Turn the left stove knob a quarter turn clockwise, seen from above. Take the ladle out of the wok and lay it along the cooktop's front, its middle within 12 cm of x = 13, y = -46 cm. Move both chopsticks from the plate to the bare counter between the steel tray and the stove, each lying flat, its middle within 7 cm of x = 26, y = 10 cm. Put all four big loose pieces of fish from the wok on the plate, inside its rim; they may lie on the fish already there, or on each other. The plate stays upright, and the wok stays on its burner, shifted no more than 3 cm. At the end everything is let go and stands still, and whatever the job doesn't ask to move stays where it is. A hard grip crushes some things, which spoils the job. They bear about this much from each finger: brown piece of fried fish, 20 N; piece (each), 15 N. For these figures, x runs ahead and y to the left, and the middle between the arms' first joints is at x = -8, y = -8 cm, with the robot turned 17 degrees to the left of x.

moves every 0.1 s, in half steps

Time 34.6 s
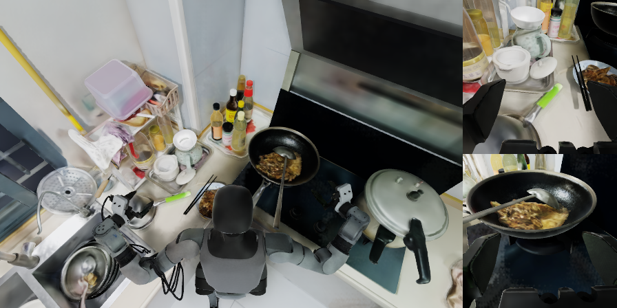C555 R595697353457523587590503544082e588704282 L426700338549525583586496450082e435708276

R497528496488494490494
R495558495477486482494
R492598489462478468489
R489620486454472459492
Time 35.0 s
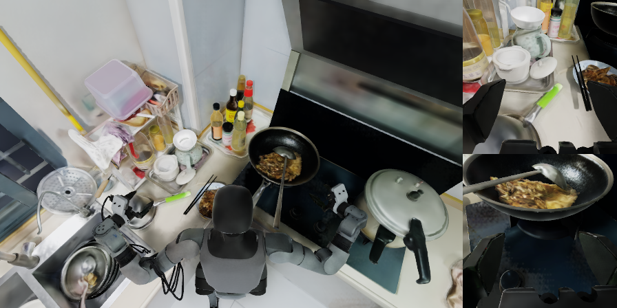C555 R594708352453540579586499551072e589702282 L426700338549525583586496450082e435708276

R486634476453466453489e507472491
R482638469457462453492e505472493
R474616458472460466500
R469592453484460480500
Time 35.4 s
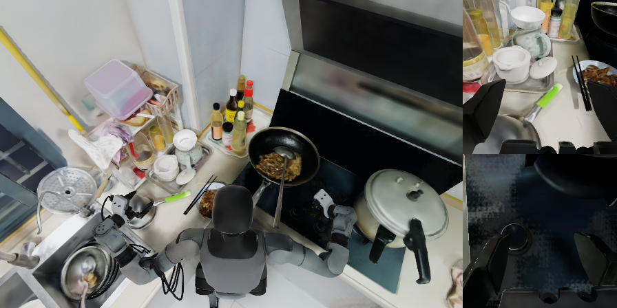C555 R590731346452568555572494569063e589699280 L426700338549525583586496450082e435708276

R475558448493468497500
R478536445498476511500
R490514465500488510500e498492486
R495504485501494506500e503484493
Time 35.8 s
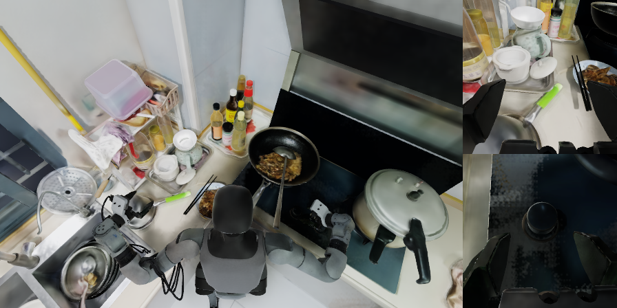C555 R586738337443568546562498578063e588701277 L426700338549525583586496450082e435708276

R498496500
R498496502
hold
R500496502
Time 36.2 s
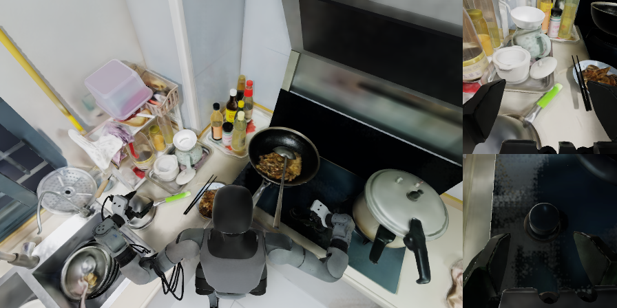C555 R586738337442567546561498579063e588700277 L426700338549525583586496450082e435708276

hold
hold
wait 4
R491512508
R483522517
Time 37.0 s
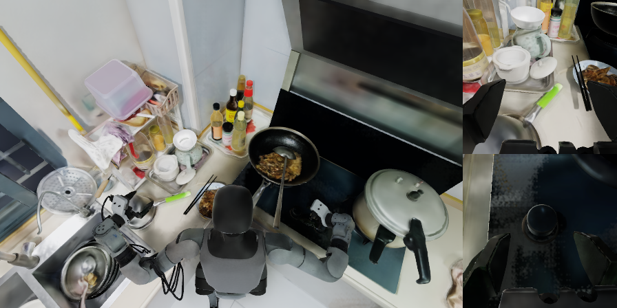C555 R586738339442566548562497579063e588700278 L426700338549525583586496450082e435708276

R473534521498500500495
R471540521496500499495e502502514
R474536517496500499494e502500514
R476530514498498500494
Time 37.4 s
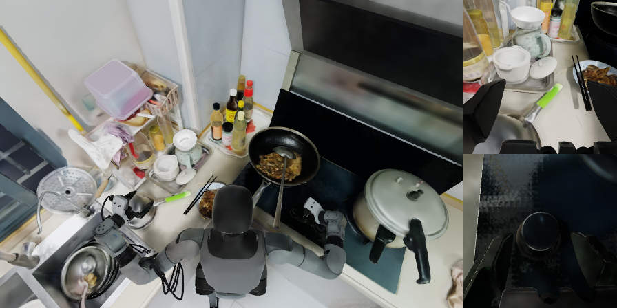C555 R582743342443568547562497578056e588701280 L426700338549525583586496450082e435708276

R481518509500498502494
R490512504498498502494
R496506499498498500494
R498504500498500500494
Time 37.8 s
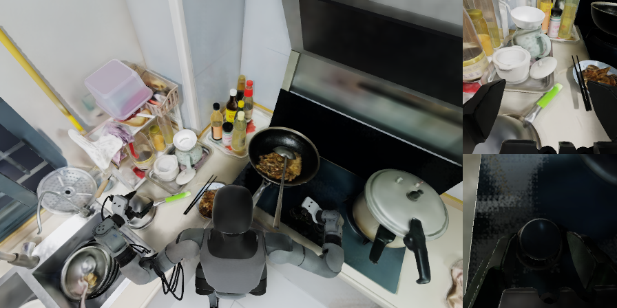C555 R580744344443567547562498579047e588702281 L426700338549525583586496450082e435708276

R498504498500500500494
R498504498500500500494
R498502498500498500494
R498500500500498500494
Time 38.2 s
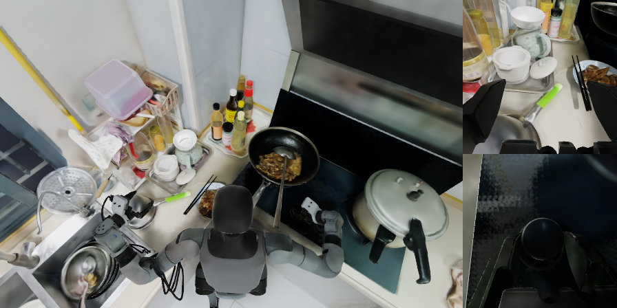C555 R580745343442567546561498579040e588702280 L426700338549525583586496450082e435708276

R500500500500500500494
R500500502500502500494
R500500502500502500495
R500500502500500500495
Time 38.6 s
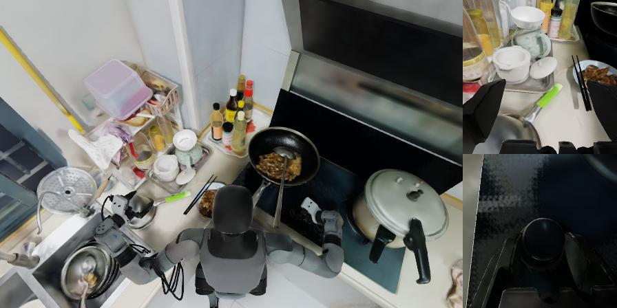C555 R580745343442567546561498579039e588702280 L426700338549525583586496450082e435708276

R500500502500514500507
R502500502500528500500
R503500504500546500500
R503498506500556500500
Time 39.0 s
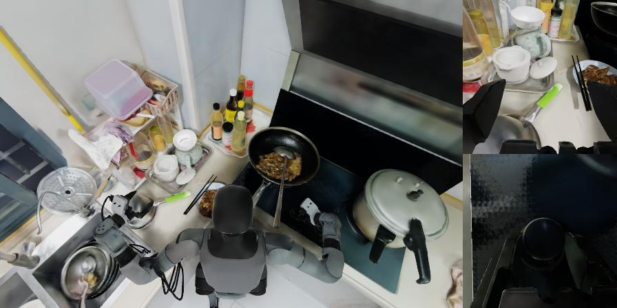C555 R580745344451567556574498567039e587701276 L426700338549525583586496450082e435708276

R503498506500562500500
R505498505500564500500
R505498503500564500500
R505498503500564500500
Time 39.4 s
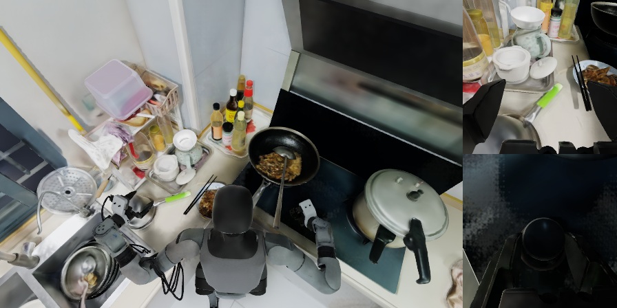C555 R582745345475567570594498535039e584702269 L426700338549525583586496450082e435708276

R507498503500564498500
R506498501500564498500
R506498501500564498500
R506498499500562498500
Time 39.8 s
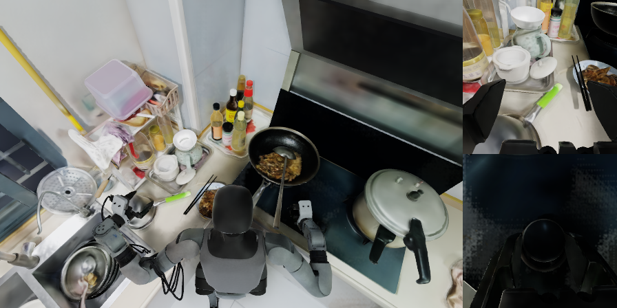C555 R583745345504568573600499496039e579710268 L426700338549525583586496450082e435708276

R504498497498560498500
R503500495498560498500
R503500495498558498500
R501500496498556500500
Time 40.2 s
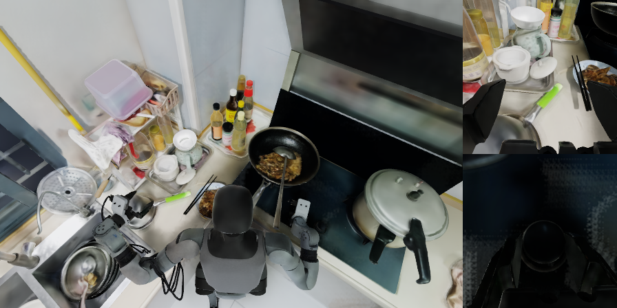C555 R585745345531568566592498460039e573721273 L426700338549525583586496450082e435708276

R501498496500550500500
R499498496500546500500
R500498498500536500500
R500498498500530500500
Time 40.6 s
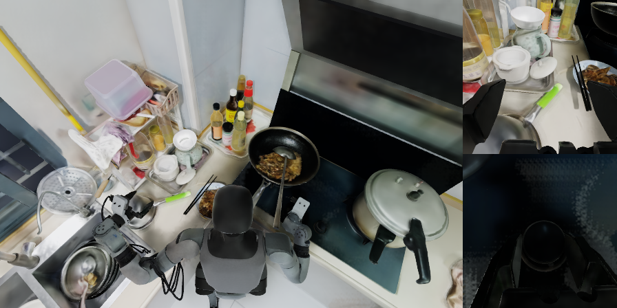C555 R586745344547568556579497438039e568727278 L426700338549525583586496450082e435708276

R500498498500516500516
R498498500500508500516
R494500501500500500510
R490502504
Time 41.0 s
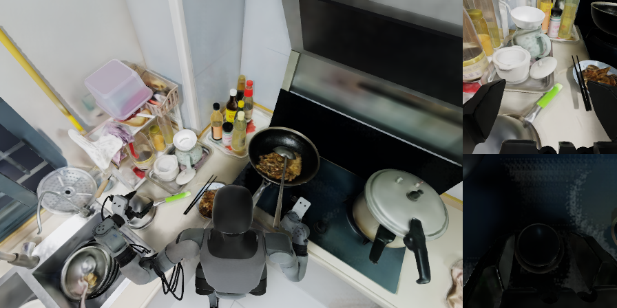C555 R588744344552568552574496433053e568727280 L426700338549525583586496450082e435708276

R490502504
R490502504
R492502501
R494502501
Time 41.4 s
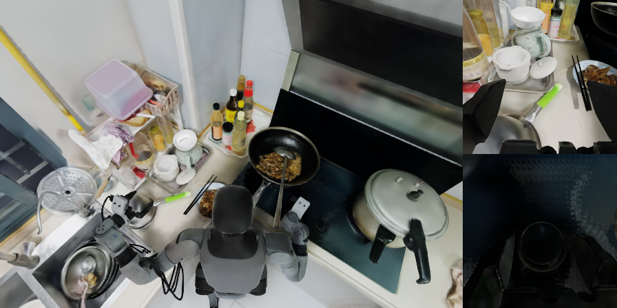C555 R587745344551568553574497433053e568727280 L426700338549525583586496450082e435708276

hold
hold
hold
hold
R504480499504498499500
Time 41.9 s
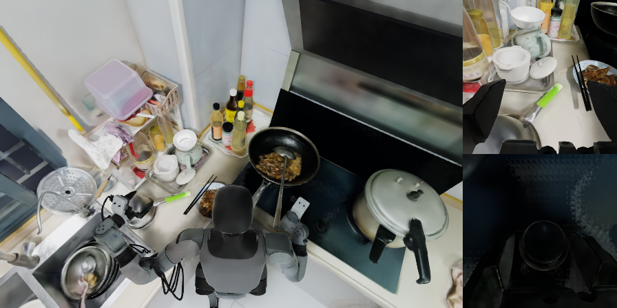C555 R586745344550568553575497434053e568727279 L426700338549525583586496450082e435708276

R506462501506498499500
R517430505522494498500
R526410508534490498500
R540384517552484497500e533456456
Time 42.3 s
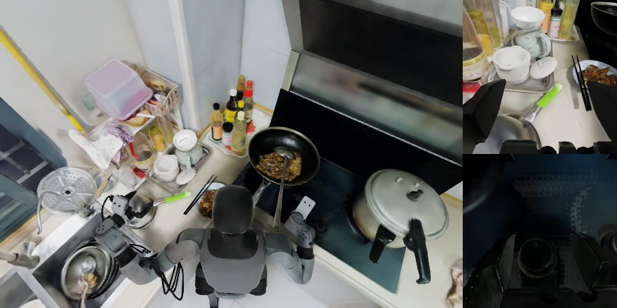C555 R590733345549559564578504437053e572723277 L426700338549525583586496450082e435708276

R549368526562480495500e523462459
R552360542568476496500
R554358552567474499500
R533378573546466496500
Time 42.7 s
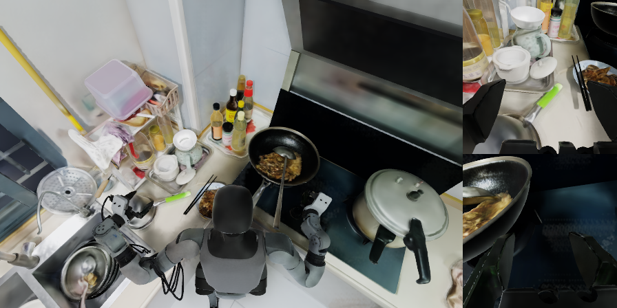C555 R596709353535529589587524457053e577718276 L426700338549525583586496450082e435708276

R510400590526460496500
R474440606494454489500
R450476610471452485500
R435506603456458479500
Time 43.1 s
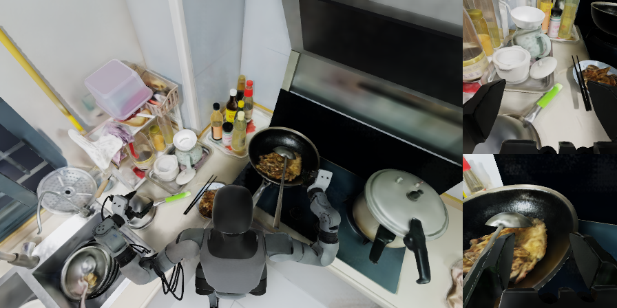C555 R589696373511528595598514485053e588705291 L426700338549525583586496450082e435708276

R433526591448464479500
R441538567448474481500
R453544547449482485500
R464550529452490490500
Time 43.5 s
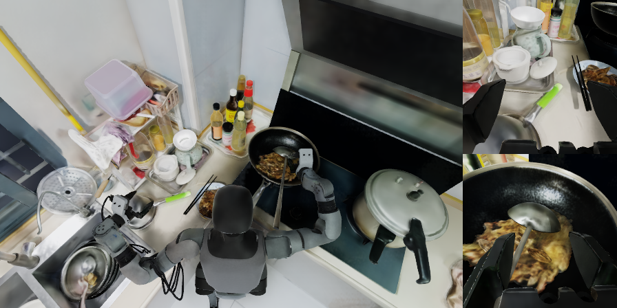C555 R575698386498550586600500503053e589688308 L426700338549525583586496450082e435708276

R471546517452494490500e468474583
R477542506456496493500
R479530498461496497500
R495516493475500498500
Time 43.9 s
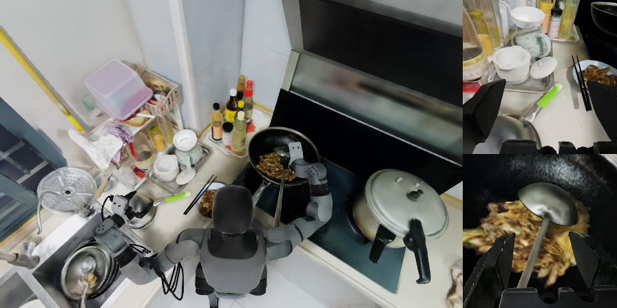C555 R569705388497569572600496508053e584684319 L426700338549525583586496450082e435708276

R499506494488502500500
R504496497
R498486502
R499486504
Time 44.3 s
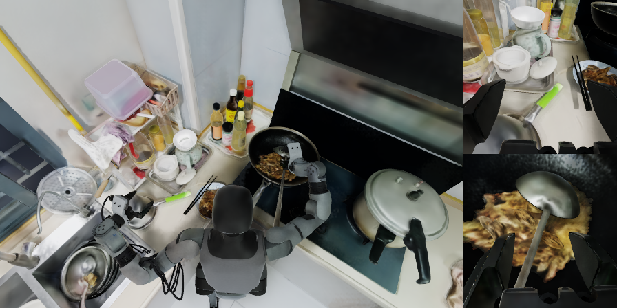C555 R570707387498573569600495507053e583683321 L426700338549525583586496450082e435708276

R497484505
R498488502
R498490502
R498494500
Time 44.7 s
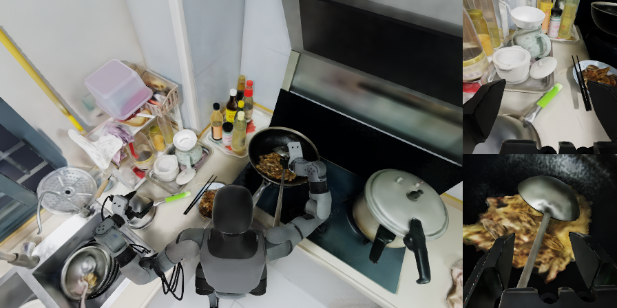C555 R569705388498572570600496507053e582683321 L426700338549525583586496450082e435708276

hold
hold
hold
hold
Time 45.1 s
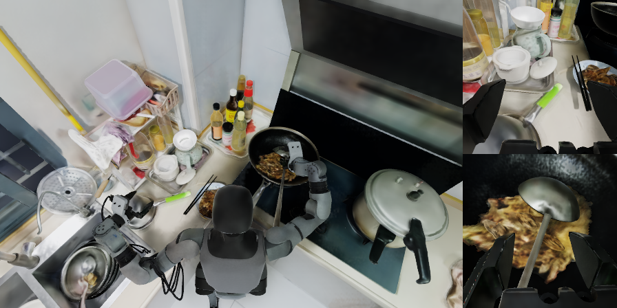C555 R569705388497572570600497507053e582683321 L426700338549525583586496450082e435708276

R500518512500500500490
R500538524500500500490
R504548532502502498487
R504546532502502498492
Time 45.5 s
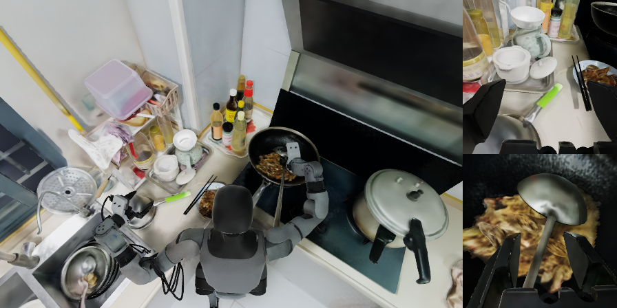C555 R569711391496572569600498507040e582686322 L426700338549525583586496450082e435708276

R514528520502500498484
R522514508500500498488
R536504500500502498488
R538504497500502498493
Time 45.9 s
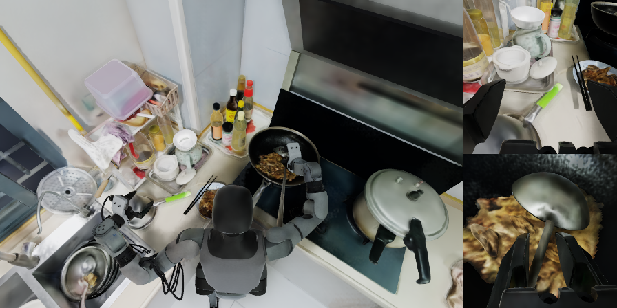C555 R571713393495572570600499508023e582686322 L426700338549525583586496450082e435708276

R536502500499502496491
R526502499499502496494e506484489
R516500499500502498490e505484491
R510496500500502498492
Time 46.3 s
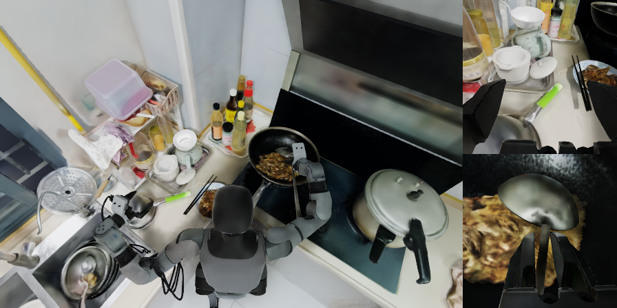C555 R576713392498572570600496507012e583684320 L426700338549525583586496450082e435708276

R500496502500500500487
R498494500500500500490
R500494500500500500491
R498494500500500500491
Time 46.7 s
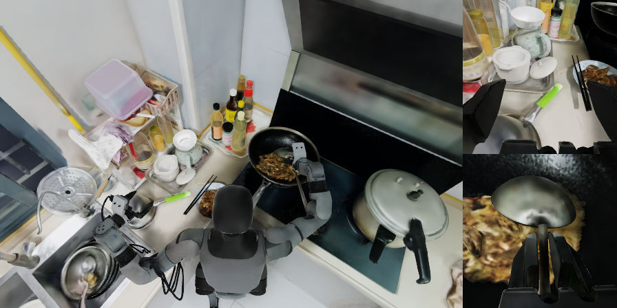C555 R576712392498572569600496507010e583683320 L426700338549525583586496450082e435708276

R500496502500500500491
R500496502
R500496502
R498496502
R498496502
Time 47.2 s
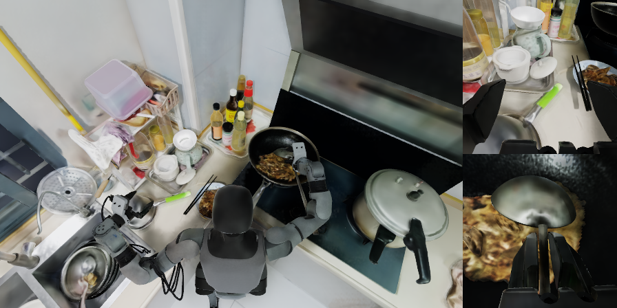C555 R576712392498572569600496507010e583683320 L426700338549525583586496450082e435708276

R501496504
hold
hold
hold
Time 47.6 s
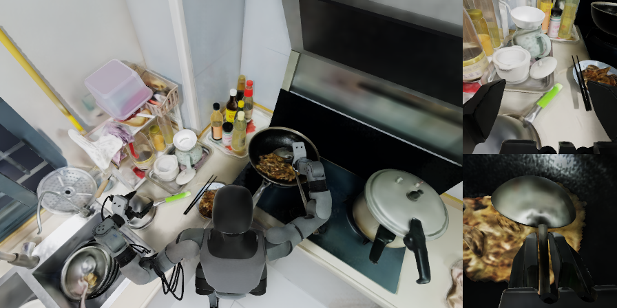C555 R576712392498572569600497507010e583683320 L426700338549525583586496450082e435708276

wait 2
R498482500511500502491
R494466501519498505491
R486452502535496512491
R477450506546492516491
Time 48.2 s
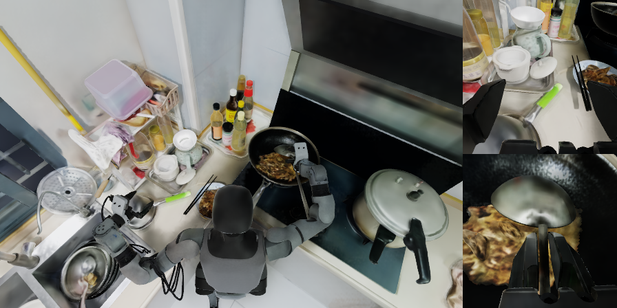C555 R576709392496564577600499507010e586684315 L426700338549525583586496450082e435708276

R472448503558488520492
R464438502569484522491
R471424487574474518491
R481406473575466509491
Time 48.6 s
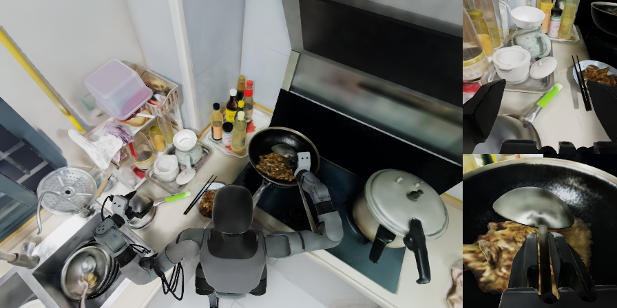C555 R574705389483536592599507515010e590689300 L426700338549525583586496450082e435708276

R500394443571460490491e509516409
R506394420567456476491e502530408
R509404391563456465492
R508416373558458457491
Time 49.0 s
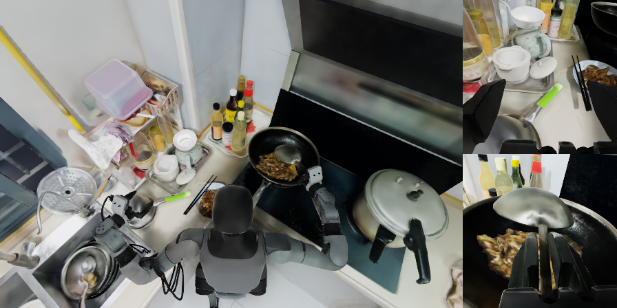C555 R576694373463508592592490538010e590694283 L426700338549525583586496450082e435708276

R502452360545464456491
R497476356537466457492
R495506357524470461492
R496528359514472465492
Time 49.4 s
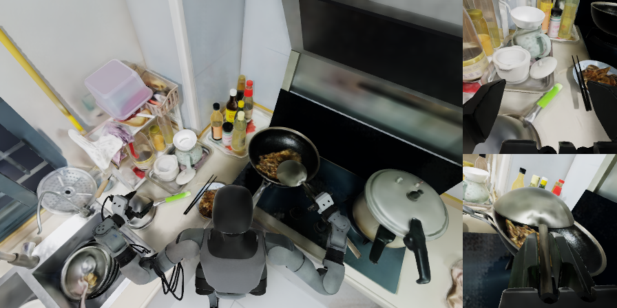C555 R576691347446499584578462549007e583702267 L426700338549525583586496450082e435708276

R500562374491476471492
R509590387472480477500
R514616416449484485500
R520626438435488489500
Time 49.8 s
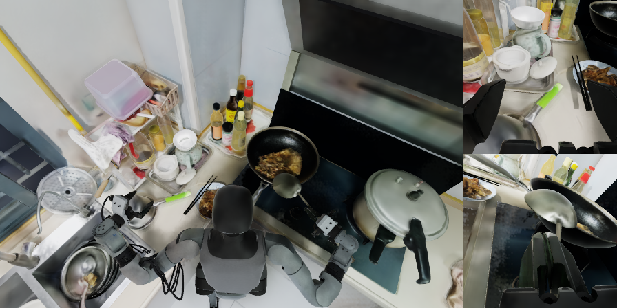C555 R577706330437519576565460564000e577704260 L426700338549525583586496450082e435708276

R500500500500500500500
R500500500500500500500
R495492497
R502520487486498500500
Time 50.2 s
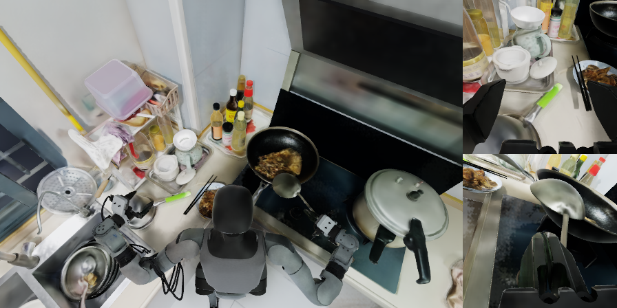C555 R577707331436521574563459566000e578704261 L426700338549525583586496450082e435708276

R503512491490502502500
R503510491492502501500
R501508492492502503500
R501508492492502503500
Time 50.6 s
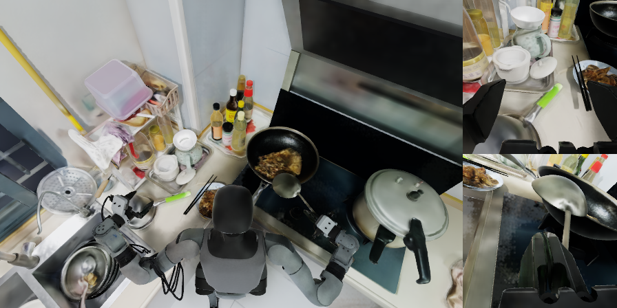C555 R577708330437522574564461566000e578703261 L426700338549525583586496450082e435708276

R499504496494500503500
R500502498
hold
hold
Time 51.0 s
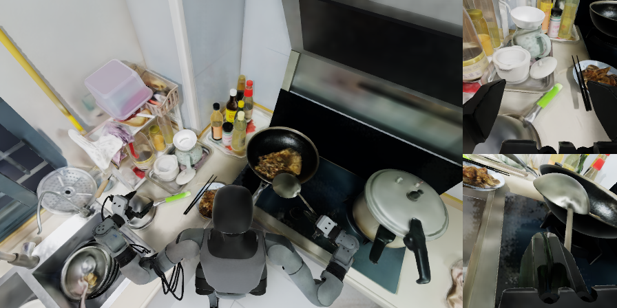C555 R577708330436523574564462567000e578702261 L426700338549525583586496450082e435708276

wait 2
R502484510494502503524
R503468520489502506524
R510470543476504516531
R515482560466508528516
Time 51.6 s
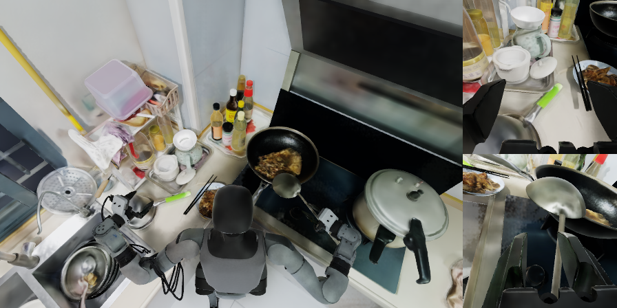C555 R578705334435527571566473570032e582697263 L426700338549525583586496450082e435708276

R519494553464510537509e538450546
R522498535469512542500e527462540
R517496515483508529500
R512496508495506515500
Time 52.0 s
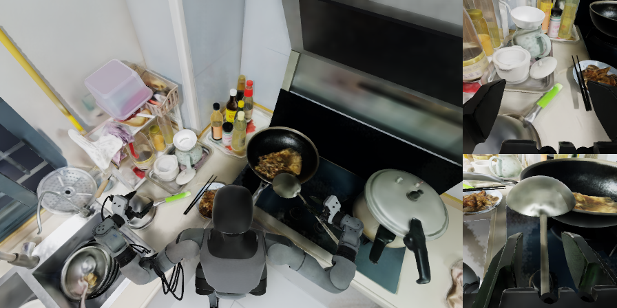C555 R581705340434527570572499569037e587691269 L426700338549525583586496450082e435708276

R505496503
R502496502
R500496502
R500496502
R500496502
R502496502
hold
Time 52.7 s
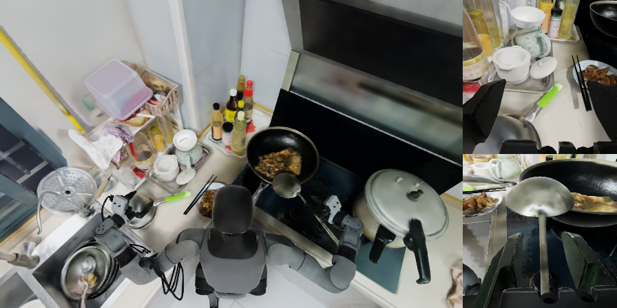C555 R581704341434526570573499569037e587691269 L426700338549525583586496450082e435708276

hold
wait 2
R491510508500500498495
R485518517500500498495
R477526522500500498494
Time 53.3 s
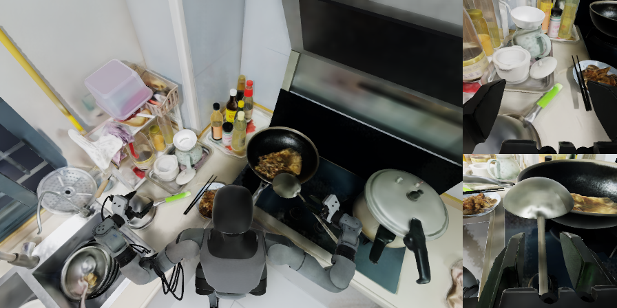C555 R580705342434525571573499568033e587692270 L426700338549525583586496450082e435708276

R476530523
R475528519498498500494
R477528518
R486520511498500498471
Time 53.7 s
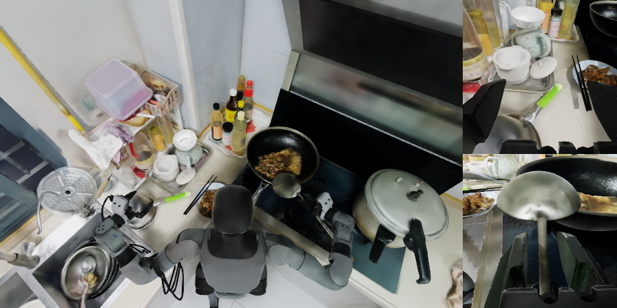C555 R577709346434525571573499568021e587693271 L426700338549525583586496450082e435708276

R490512504498500498473
R496506499498500498486
R498502498500498500492
R498502498500498500492
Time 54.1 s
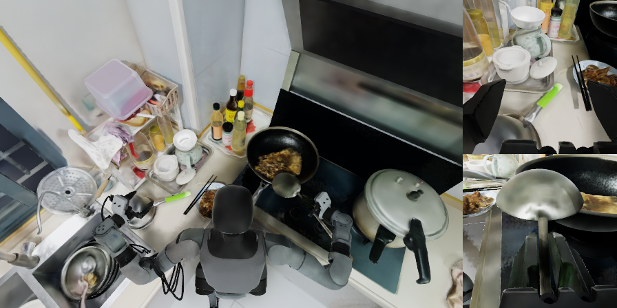C555 R576710347434526571573499568010e587693271 L426700338549525583586496450082e435708276

R500504498500500498492
R500504498
hold
hold
hold
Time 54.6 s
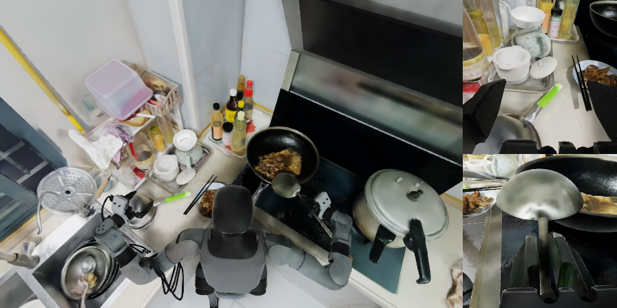C555 R576710347434526571573498568010e587693271 L426700338549525583586496450082e435708276

hold
R500484498
R501466496
R500446478
R497428462507500503492
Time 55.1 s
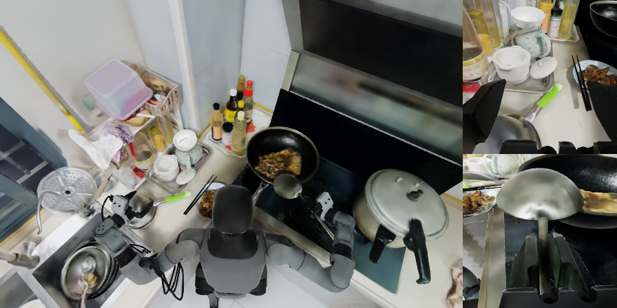C555 R577706343435529571574500567010e586691268 L426700338549525583586496450082e435708276

R496440440511500502492
R496462428511500502492
R496494421506500499492
R494514422503498493492
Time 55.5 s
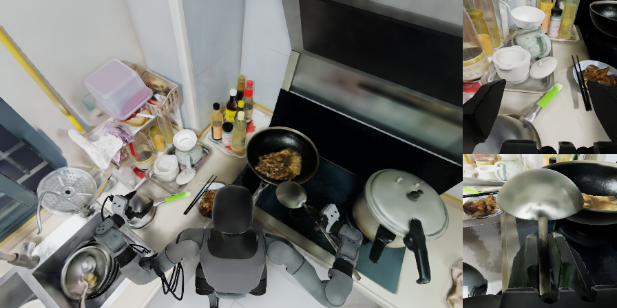C555 R577702330436526573575500566010e580690259 L426700338549525583586496450082e435708276

R500546441495496485492
R503566459488492478492
R510584486479486475492e513492514
R516590501475482474492e530488531
